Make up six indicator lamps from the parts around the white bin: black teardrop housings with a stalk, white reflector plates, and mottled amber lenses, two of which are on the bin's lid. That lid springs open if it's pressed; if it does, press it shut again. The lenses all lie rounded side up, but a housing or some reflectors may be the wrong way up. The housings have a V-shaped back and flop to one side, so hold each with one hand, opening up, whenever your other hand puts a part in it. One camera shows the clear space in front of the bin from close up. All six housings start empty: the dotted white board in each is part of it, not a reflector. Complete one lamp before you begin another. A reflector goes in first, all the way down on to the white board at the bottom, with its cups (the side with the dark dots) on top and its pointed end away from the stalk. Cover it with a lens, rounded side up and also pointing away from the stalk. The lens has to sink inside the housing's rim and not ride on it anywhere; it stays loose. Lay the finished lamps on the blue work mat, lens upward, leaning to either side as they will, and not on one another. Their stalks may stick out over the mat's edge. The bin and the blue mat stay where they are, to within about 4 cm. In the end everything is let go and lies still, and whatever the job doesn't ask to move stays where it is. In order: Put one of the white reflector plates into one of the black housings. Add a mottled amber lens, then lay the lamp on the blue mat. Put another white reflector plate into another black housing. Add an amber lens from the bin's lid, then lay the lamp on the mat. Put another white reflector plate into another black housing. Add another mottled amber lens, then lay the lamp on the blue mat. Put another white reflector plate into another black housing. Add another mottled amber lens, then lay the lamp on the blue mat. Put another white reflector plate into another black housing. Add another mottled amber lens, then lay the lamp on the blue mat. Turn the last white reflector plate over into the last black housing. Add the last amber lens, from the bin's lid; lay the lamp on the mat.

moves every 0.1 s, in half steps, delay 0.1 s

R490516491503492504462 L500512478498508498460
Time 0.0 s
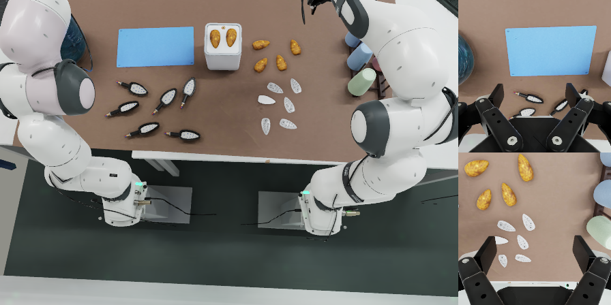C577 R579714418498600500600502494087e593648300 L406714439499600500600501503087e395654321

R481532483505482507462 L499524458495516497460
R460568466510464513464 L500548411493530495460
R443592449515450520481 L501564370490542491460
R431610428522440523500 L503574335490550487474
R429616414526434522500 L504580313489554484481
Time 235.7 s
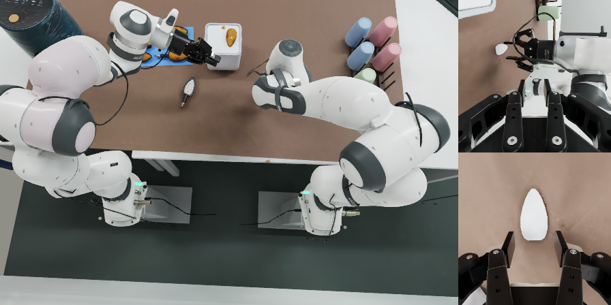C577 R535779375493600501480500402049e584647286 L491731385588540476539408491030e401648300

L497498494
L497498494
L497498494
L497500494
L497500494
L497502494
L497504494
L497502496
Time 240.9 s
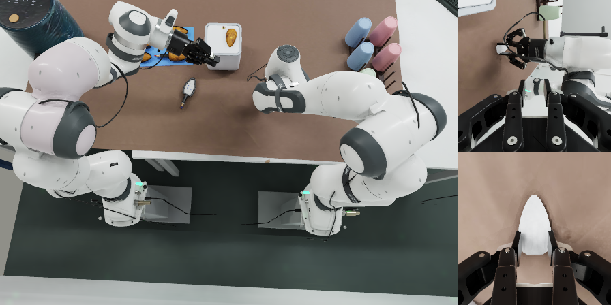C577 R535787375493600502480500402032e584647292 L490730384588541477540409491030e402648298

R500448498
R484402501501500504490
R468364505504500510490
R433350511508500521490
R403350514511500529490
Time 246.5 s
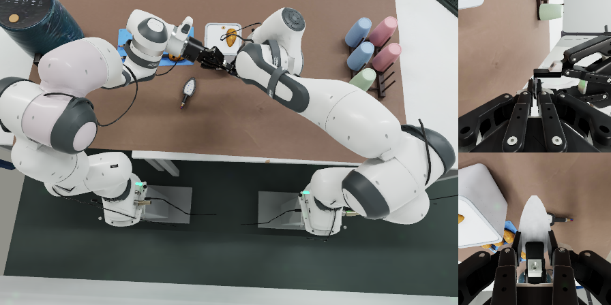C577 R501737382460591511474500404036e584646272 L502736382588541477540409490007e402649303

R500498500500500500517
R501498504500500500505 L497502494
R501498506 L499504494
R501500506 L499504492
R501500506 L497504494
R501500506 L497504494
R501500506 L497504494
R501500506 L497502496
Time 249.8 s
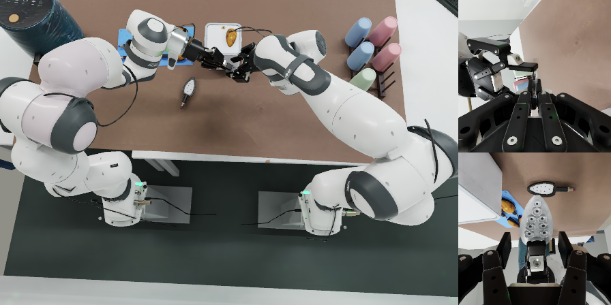C577 R499737383431571518474499403058e587646272 L502736382589539475463592514007e402649303

R505498493
hold
hold
R499502504
R497502505
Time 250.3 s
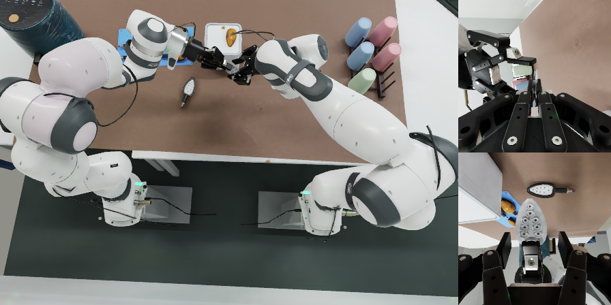C577 R500736381432571520473501404058e588646269 L502736382589539475462592510007e402649303

R497502505
R497502505
R497502505
R497502505
R497502505
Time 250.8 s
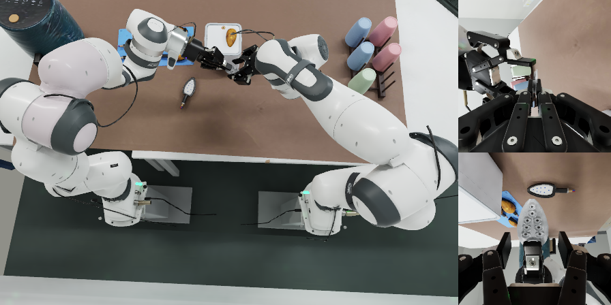C577 R501736381432570520473501404058e588646269 L501736382588540475461592510007e402649302

R497502505
R497502505
R493500507
R489498510
R489496510
R491498508
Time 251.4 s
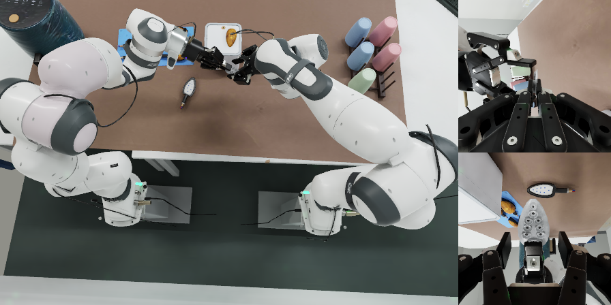C577 R500737381432570519473500404058e588646269 L501736382588541475461591511007e403649302

R495498505
R497498505
R497498505
R497498505
R496498503
hold
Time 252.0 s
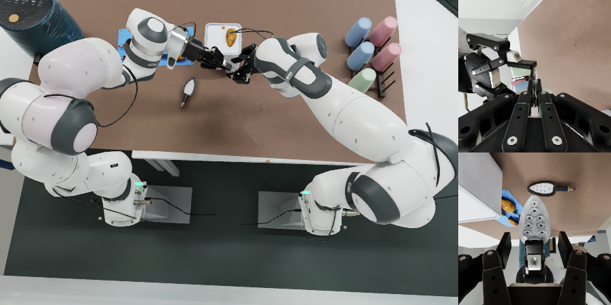C577 R499736382431570519473500404058e588646270 L501736382588541475461591511007e403649302

hold
hold
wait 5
R504502501
R504502501500500498460
R504502501500500498460
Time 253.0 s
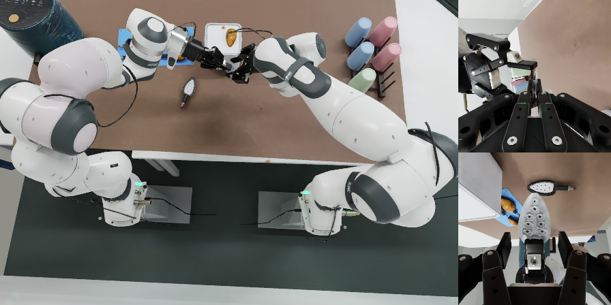C577 R499736382431570519473501404057e588646270 L501736382588541475461591511007e403649302

R502502500500500498460
R500500500500500500460
R502500500500502500468
R502500500500502500468
R502500500500502500468
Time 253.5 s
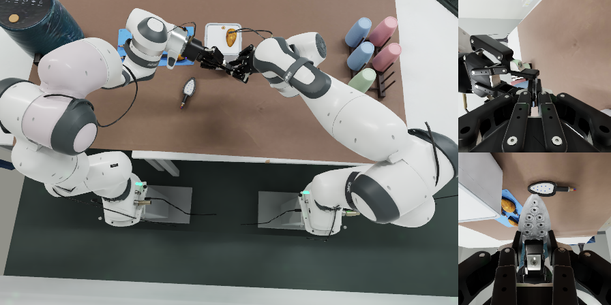C577 R499736382432571519474501404032e588646270 L501736382588541475461591511007e402649302

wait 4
L502498498500500498519
L500498498500500498519
L500498498500500500519
L500500502500498500508
R499502496 L477492510
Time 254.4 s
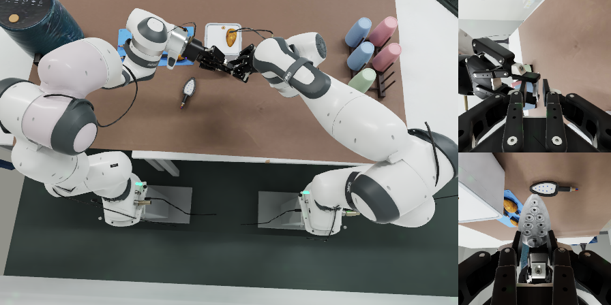C577 R499736383432571520472501404032e587646270 L501736381588540474461592511026e402649302

R499502496 L454482518
R499500496 L426480520519506503508
R499500496 L406482519539514506508
R497500496 L412500506572530508507
R497500496 L426520492595542513500
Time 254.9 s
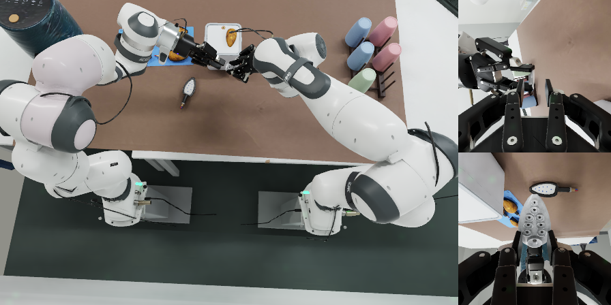C577 R500736383432571520472501404032e587646270 L493735385587542474462590520034e402649302

L438534480608554515500
L441546475612560518500
L441554475611566520500
L441556475609570523500
L442556477605576523500
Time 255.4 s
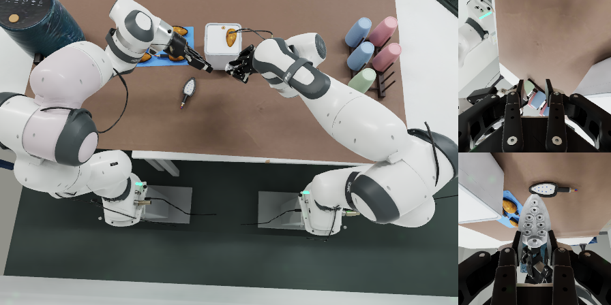C577 R499737382432571520473501404032e587646270 L483741383575562476479556581034e404648294

L442556477601582524500
L440554477596588527500
L440554479592592528500
L438552482588596528500
L438552482584598529500
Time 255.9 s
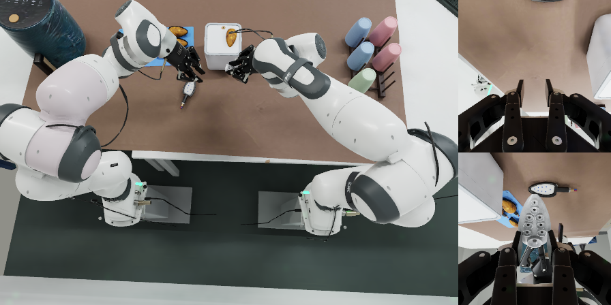C577 R499737382432571520473501404032e587646270 L476750380557580482523506597034e406648287

L436550482578602530500
L436550480572606533500e502504439
L434548480565608536500e501504447
L436544482559612537500
L437542484551614536500
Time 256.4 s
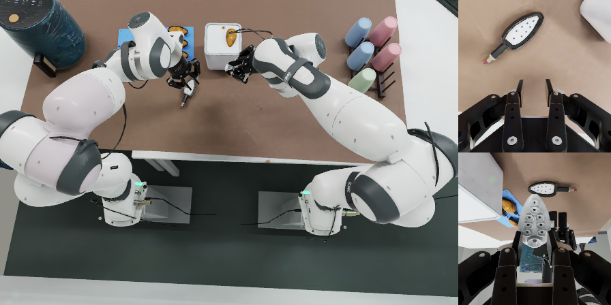C577 R499737382432571520473501404032e587646270 L466761377530595492584478550034e407648282

L435540486545616537500
L441544487536606537500
L447550488530596534500
L464550492522566525500
L477552496516542514500
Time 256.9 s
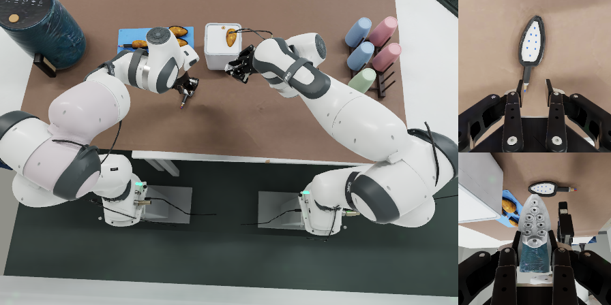C577 R499737382432571520473501404032e587646270 L457770374506600500598495482034e407648281

L486542500511522506500
L490534504507512503500
L493522505506508501500
L493514507506506499500
L493510507506506501500
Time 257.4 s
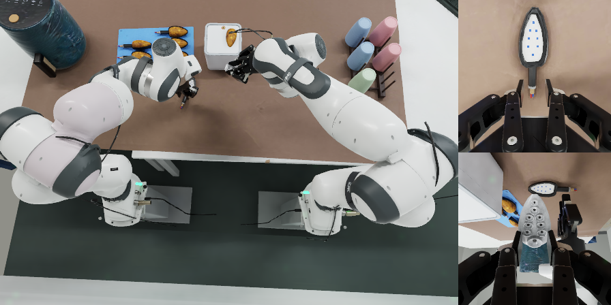C577 R499737382432571520473501404032e587646270 L456776373502600503596499471034e408648282

L493506507506506501500
L493506507506506501500
L493506507506504501500
L493506505
L492504503
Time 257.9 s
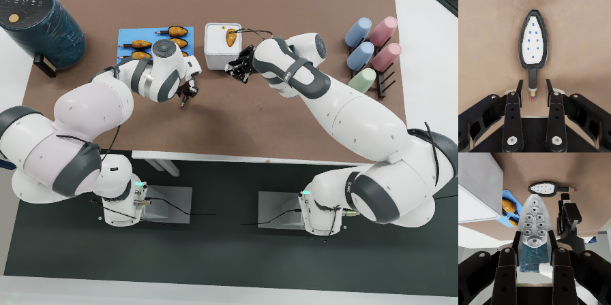C577 R499737382432571520473501404032e587646270 L456777373502600504595500470034e408648283

L496500503
hold
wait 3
L500514500
L500530500
L500542500
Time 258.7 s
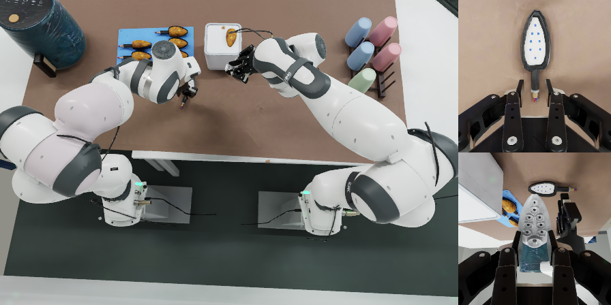C577 R499737382432570520473501404032e587646270 L455778374501600506595501468034e408648284

L502550498
L506544497
L508534497495496497500
L508524499495496497500
L508516499
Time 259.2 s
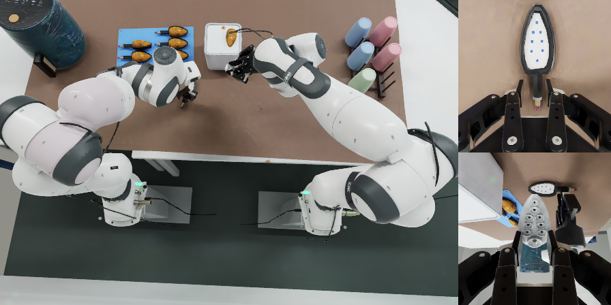C577 R499737382432570520473501404032e587646270 L454784374501600507594502467034e408648289

L506510499
L506508499
L506506499
L506506499
L506506499
L506506499
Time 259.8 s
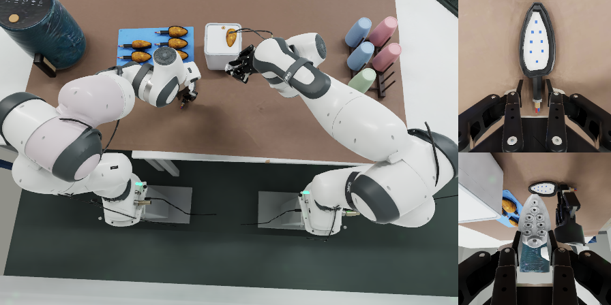C577 R499737382432570520473501404032e587646270 L454785374501600506594501466034e407648291

L506506499
L504504499
L504502501
hold
L503498504
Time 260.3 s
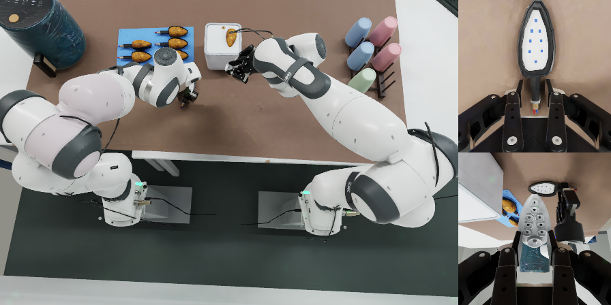C577 R499736382432570520473501404032e587646270 L455786374502600505595500469034e407648292

L503496504
L502496502
hold
hold
hold
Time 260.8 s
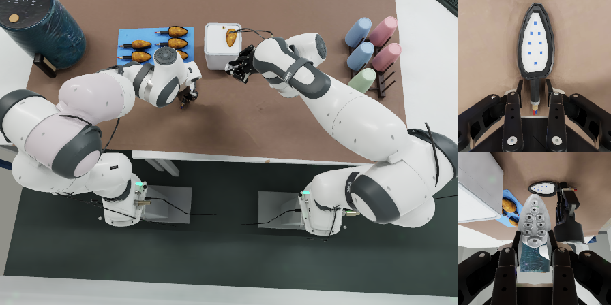C577 R499736382432570520473501404032e587646270 L455786374502600506595500469034e407648292

hold
L500500498500500500466
L500500498500500500466
L500500498500500500467
L500500498500500500483
L500500498500500500485
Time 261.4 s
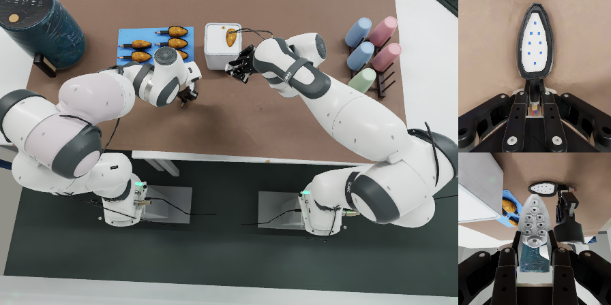C577 R499736382432570520473501404032e587646270 L455786374502600506595500469015e407648292

L498500498500500500485
L498500498500500500485
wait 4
L498476498
L500452498
L508418501502510498490
L517386503505522493490
R514512498498494490490 L544396507509550482490
R526524496499488482490 L566420505510574474490
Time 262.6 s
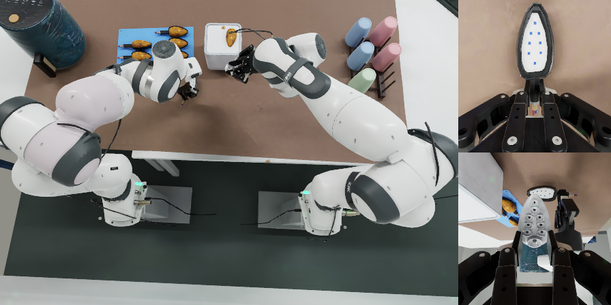C577 R499737382432571520473501404032e587646270 L458779375505600504593497463015e407648288

R552548494496476464490 L586454504506594465490
R572568494494468450490 L596480505499602460490
R583578497491464443490 L603494511491606459490
R582580503489462443490 L612504516483608458490
R557570511489470457490 L611508520477600461490
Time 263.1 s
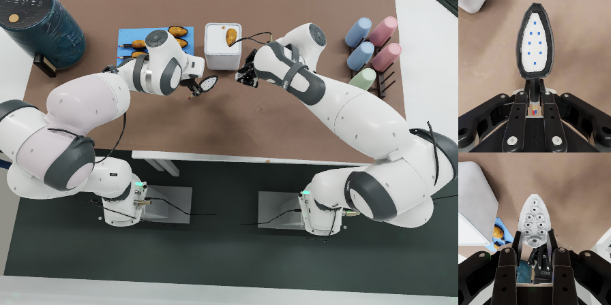C577 R508744378446584509490505401032e587646271 L470770374524597500559485421015e404647286

R533558519491480471490 L609508525473592462490
R512544522493490483490 L589508524477570469490
R500534522494494489490 L569508523482554477490
R496522523497498492490 L544506519490536487490
R494512523 L525502516495524493490
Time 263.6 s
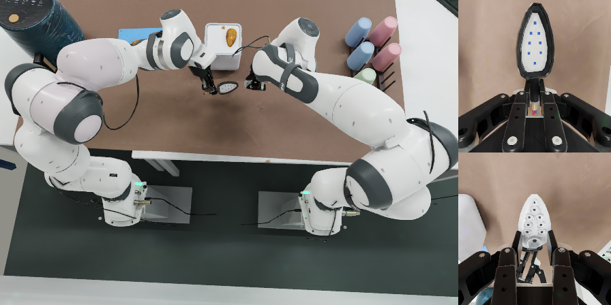C577 R517755376462593499505501400032e586646276 L487771376535588469503466406015e405652311

R494508525 L514498512497514496490
R496506525 L506496509500510498490
R496506525 L501496506500508500490
R496506525 L499498506500506500490
R493506521 L499498506
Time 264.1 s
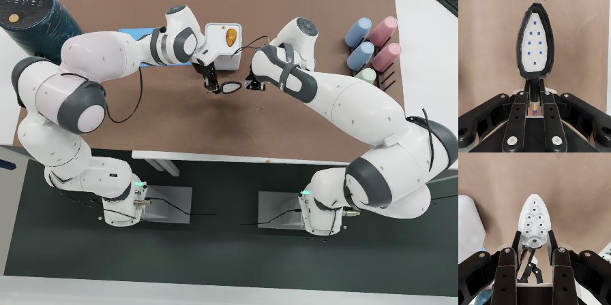C577 R517755377463593499505501400032e586646278 L489771376535587465497464407015e406654317

R495506517 L499500508
R496506511 L499500506
R499504504 L501502504
hold
hold
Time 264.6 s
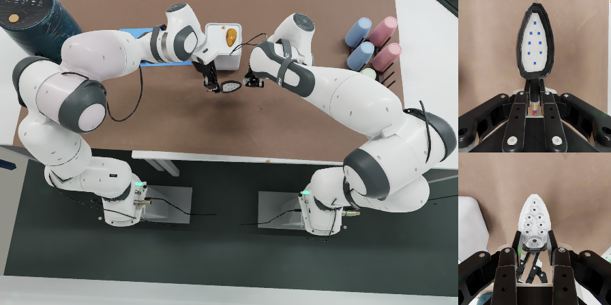C577 R516756380464593498505499400032e585646282 L489771377535587464495464407015e406654317

R502496498
R502496498
R502496498
R503498495
R503498495
R503498495
R503498495
R493496495501500492490
R485496494502500486490
R471496495500500478490
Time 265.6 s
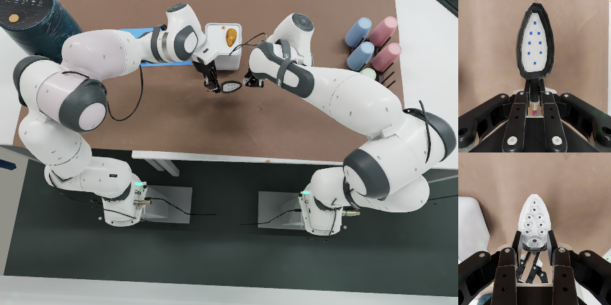C577 R516756380466594498505500400032e585646282 L489771377535587464495464407015e406654318

R461492498500500476490
R458492501500500474490
R456496503496500474490
R455502507494498475490
R453506510492498475490
